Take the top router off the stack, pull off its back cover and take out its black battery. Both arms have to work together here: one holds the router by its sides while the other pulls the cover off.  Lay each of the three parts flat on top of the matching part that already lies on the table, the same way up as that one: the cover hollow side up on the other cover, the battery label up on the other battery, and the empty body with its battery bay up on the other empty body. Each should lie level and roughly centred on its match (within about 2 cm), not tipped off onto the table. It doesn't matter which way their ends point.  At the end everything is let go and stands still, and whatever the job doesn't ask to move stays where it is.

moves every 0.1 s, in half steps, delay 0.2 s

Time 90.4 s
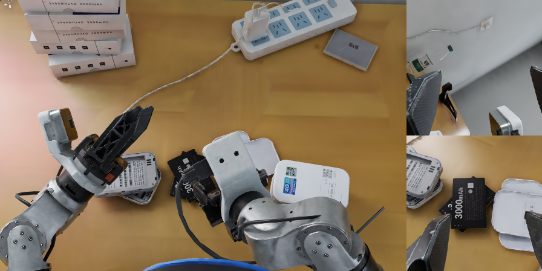C564 R503661312466568565589500546057e548646262 L481634323568460562497414448066e450654251

R496496498
R496498498
R496498498
hold
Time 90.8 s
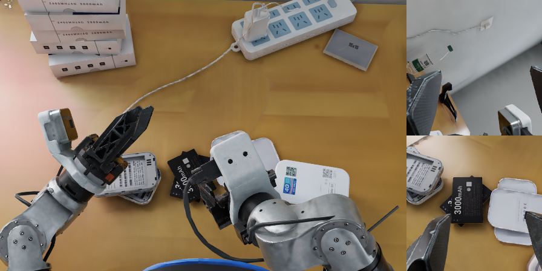C564 R504659311465567565588500547057e549646262 L481634323568460562497414448066e450654251

hold
hold
hold
hold
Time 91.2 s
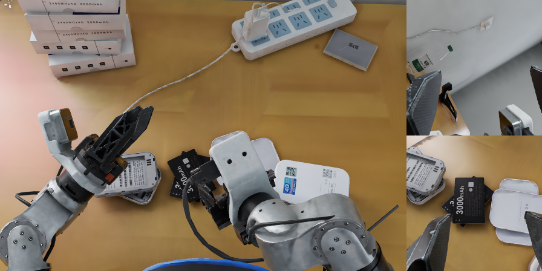C564 R503659310464567565588501548057e549645262 L481634323568460562497414448066e450654251

hold
hold
hold
hold
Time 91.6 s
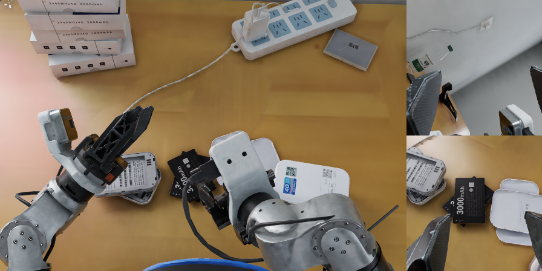C564 R503659310464567565588501548057e549645262 L481634323568460562497414448066e450654251

hold
hold
hold
hold
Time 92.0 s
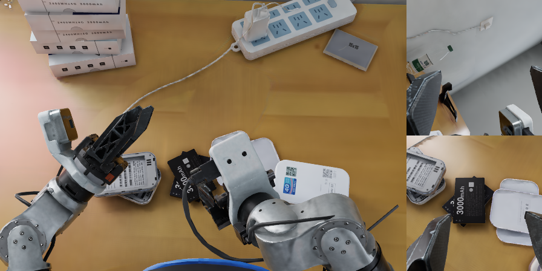C564 R503659310464567565588501548057e549645262 L481634323568460562497414448066e450654251

hold
hold
hold
hold
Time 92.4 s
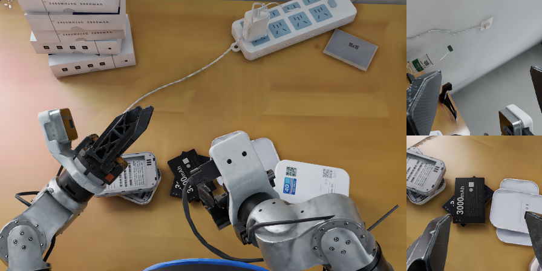C564 R503659310464567565588501548057e549645262 L481634323568460562497414448066e450654251

done
